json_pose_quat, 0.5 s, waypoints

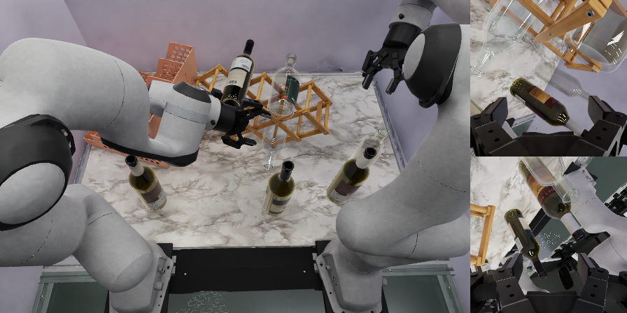R 390 -362 335, -72 40 -57, -69 -55 47, 60. L 325 -50 232, 5 -86 -52, 46 -44 77, 85. Camera -165 40 935, 50 -2 -87, -2 -100 1
{"right": {"position": [0.390, -0.362, 0.335], "rotation": [0.022, 0.749, -0.473, -0.463], "gripper": 0.060}, "left": {"position": [0.325, -0.050, 0.232], "rotation": [0.482, 0.843, 0.219, -0.096], "gripper": 0.085}}

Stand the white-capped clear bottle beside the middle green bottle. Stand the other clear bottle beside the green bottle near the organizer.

{"right": {"position": [0.485, -0.269, 0.303], "rotation": [0.067, 0.495, -0.654, -0.569]}, "left": {"position": [0.343, -0.045, 0.133], "rotation": [0.451, 0.884, 0.050, 0.117]}}
